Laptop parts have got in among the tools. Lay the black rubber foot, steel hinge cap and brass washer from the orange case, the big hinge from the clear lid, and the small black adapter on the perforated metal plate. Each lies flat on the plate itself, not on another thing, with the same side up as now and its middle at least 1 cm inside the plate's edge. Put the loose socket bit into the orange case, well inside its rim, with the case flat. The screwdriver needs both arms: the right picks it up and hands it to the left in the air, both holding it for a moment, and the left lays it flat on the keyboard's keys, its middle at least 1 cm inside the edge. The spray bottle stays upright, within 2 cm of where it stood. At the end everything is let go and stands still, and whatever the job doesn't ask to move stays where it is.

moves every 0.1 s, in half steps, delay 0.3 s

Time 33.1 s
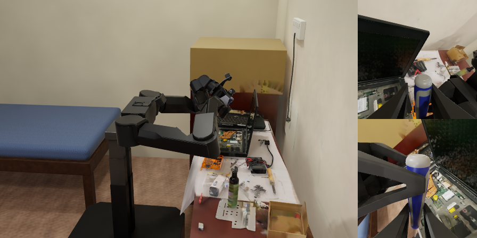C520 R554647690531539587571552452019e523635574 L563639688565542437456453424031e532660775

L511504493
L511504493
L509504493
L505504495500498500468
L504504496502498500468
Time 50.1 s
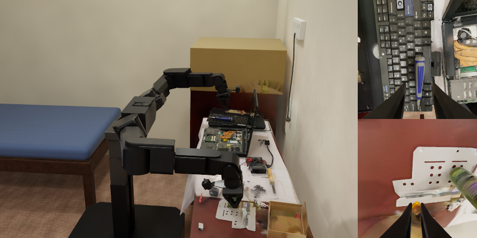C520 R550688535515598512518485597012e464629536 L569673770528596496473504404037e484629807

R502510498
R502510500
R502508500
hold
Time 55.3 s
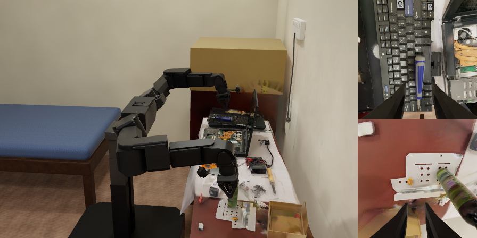C520 R544678541516598510519487597024e458630534 L568673770528596496473504404037e484629807

R469488546497494492500
R482488550498494496500
R491488563
R490486584496492498500
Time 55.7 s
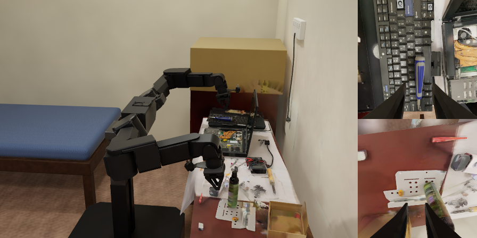C520 R536677550518598508519488597024e449632533 L568673770528596496473504404037e484629807

R495484565496490498500
R504484566498490500500e529464509
R508488572e542456513
R508488584494492505500
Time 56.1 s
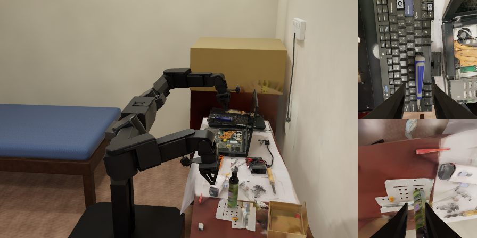C520 R532677561518598506519490598024e450631533 L568673770528596496473504404037e484629807

R501492560496492504500
R505494558496492502500
R506496566
R510494585496492504500
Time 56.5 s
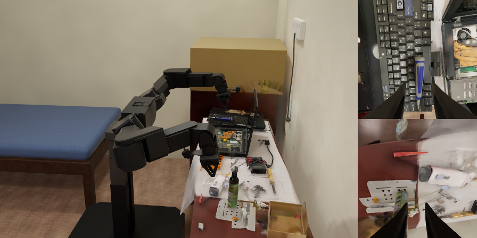C520 R533675573517598506518491598024e458625536 L569673770528596496473504404037e484629807

R505496562496492504500e549460526
R505498558498492504500e548462529
R505496562499498506500
R511490579494494505500
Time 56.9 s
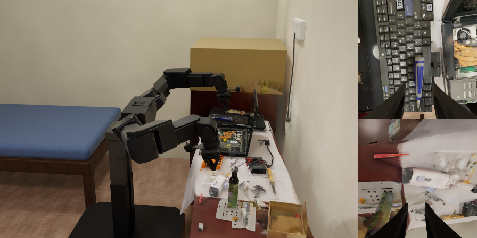C520 R535675585515599505517492598024e468619540 L569673770528596496473504404037e484629806

R507492560496492502500
R503500556498494504500
R503500562
R510498583498492504500
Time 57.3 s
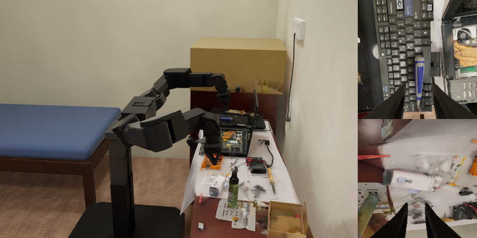C520 R537674597511599504517495598024e479613546 L569673770528596496473504404037e484629806

R505498560498492504500e549480539
R506498556498496504500e547480541
R509494561498500504500
R515492581498496504500
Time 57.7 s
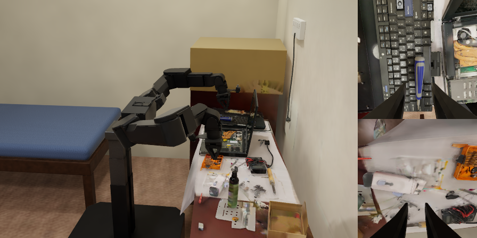C520 R537675609509600503515495599024e490612552 L569673770528596496473504404037e484629807

R509496557
R508496553500498504500
R509496561501502506500e542484553
R514498583499496506500e555480574
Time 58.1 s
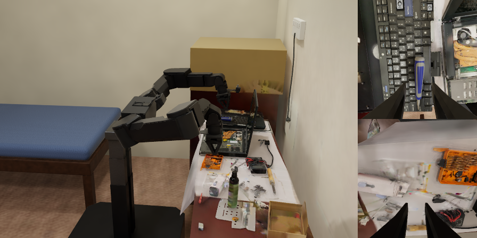C520 R538675619506600502515498599024e499610560 L569673770528596496473504404037e484629807

R516490554
R514496551500500500500
R507508560501502506500
R508514584499496510500e547492579
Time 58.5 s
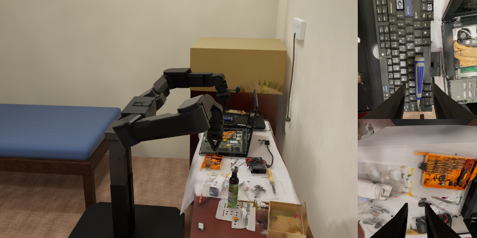C520 R539676631502600501514499599024e509608570 L569673770528596496473504404037e484629807

R507504558501498506500e521474560
R515522522
R509538509
R498556520e528540513
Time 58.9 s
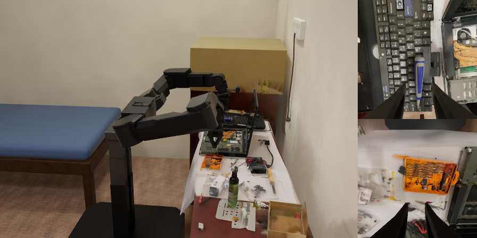C520 R540678643497600502512499599024e517610580 L569673770528596496473504404037e484629806

R494548519e518516520
R505530507
R500524504
R498528502
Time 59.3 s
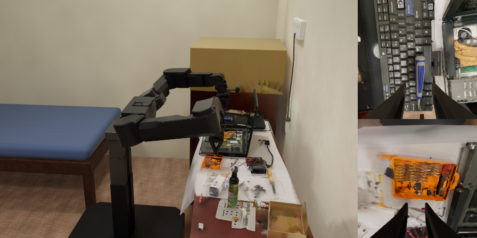C520 R542687648499600501513499599024e522616584 L568673770528596496474504404037e484629807

R494524503e500480516
R496516502e494464521
R507504491492500497500
R508500501
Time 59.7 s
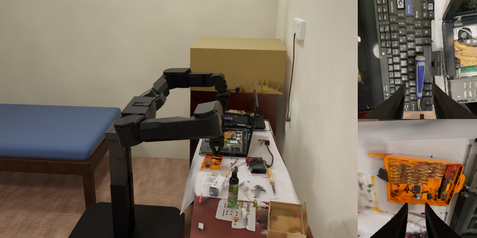C520 R543691648500600501514499599024e524619585 L568673770528596496474504404037e484629807

R505506506
R504508502e492464521
Re490460521
R505490491494502497500
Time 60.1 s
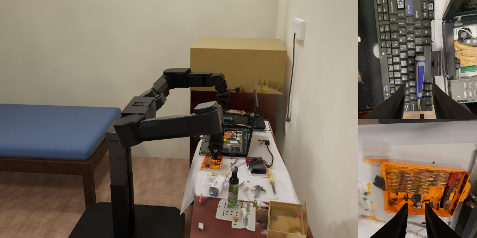C520 R542695648497600501513500599024e524616587 L568673770528596496474504404037e484629807

R508486501
R504490502
R504490502
R504490502
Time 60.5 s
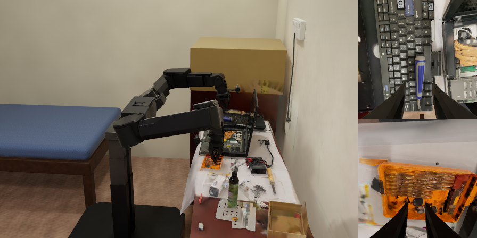C520 R542698648498600500513501599024e524613590 L568673770528596496474504404037e484629807

R502490502
R502494502
R500496502
hold
hold
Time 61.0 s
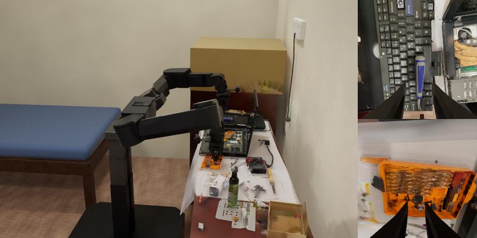C520 R542697648498600500514500599024e523612590 L568673770528596496474504404037e484629807

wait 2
R506506501
R510512503
R512512501e500486518
R506516499e498484518
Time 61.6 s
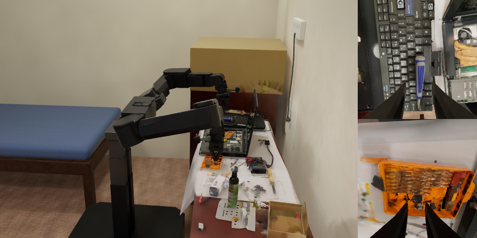C520 R542697648498600500514500599024e523612590 L568673770528596496474504404037e484629807

R503516490
R501514494
R499516494
R498520496e503500508
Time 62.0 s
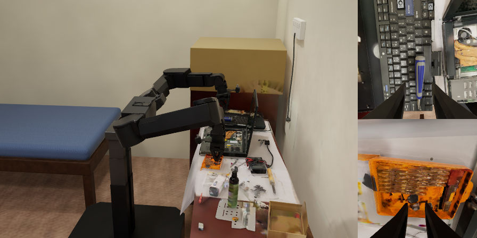C520 R544698649499600501513499599024e523610593 L568673770528596496474504404037e484629807

R500518496e501496508
R497514492
R502504496
R502502496
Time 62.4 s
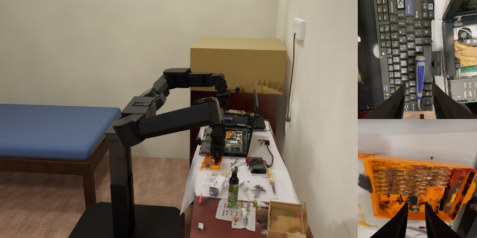C520 R544700649499600501514499599024e523610593 L568673770528596496474504404037e484629807

R502502496
R502504496
R502502496
hold
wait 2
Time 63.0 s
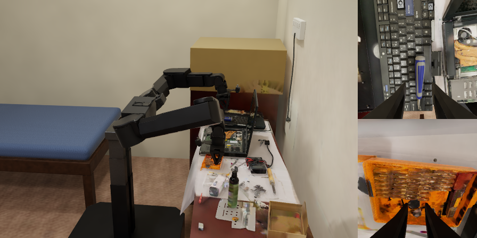C520 R544701649498600501514500599024e524610594 L568673770528596496474504404037e484629807

R500500496
R500500496500498498500
R500504496
R500508496
R500510496
R498512496
R500508496
R496508496
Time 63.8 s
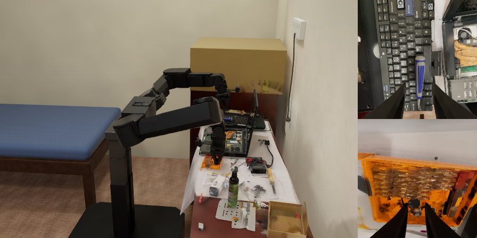C520 R544702649499600501514500599024e524610594 L568673770528596496474504404037e484629807

R496508496
R496508496
R496508496
R496506496
R496506498
R496506498
R496506498
R496504498
R496504498
R496502498
R496494498
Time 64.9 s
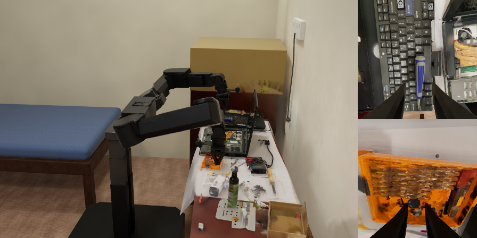C520 R545702649500600501513499599024e524610594 L568673770528596496474504404037e484629807

R496486498
R496488498
R496488498
R494490499
R496490498
R496492500
R496490500
